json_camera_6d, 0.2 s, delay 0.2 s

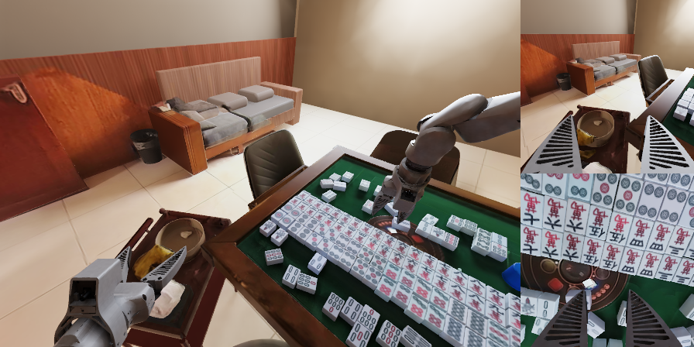R 433 144 721, 10 69 71, -87 -29 40, 67. L -245 186 496, -3 -25 97, 100 1 3, 119. Base. Camera 583, 0 -81 -59
{"right": {"position": [0.433, 0.144, 0.721], "rotation": [-0.480, 0.661, -0.577, -0.872, -0.287, 0.396], "gripper": 0.067}, "left": {"position": [-0.245, 0.186, 0.496], "rotation": [0.015, -0.969, -0.246, 1.000, 0.008, 0.029], "gripper": 0.119}, "base": [0.000, 0.000, 0.000]}

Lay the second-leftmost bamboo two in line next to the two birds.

{"right": {"position": [0.472, 0.140, 0.726], "rotation": [-0.462, 0.656, -0.596, -0.883, -0.277, 0.379], "gripper": 0.069}, "left": {"position": [-0.245, 0.186, 0.496], "rotation": [0.015, -0.969, -0.246, 1.000, 0.008, 0.029], "gripper": 0.118}, "base": [0.000, 0.000, 0.000]}
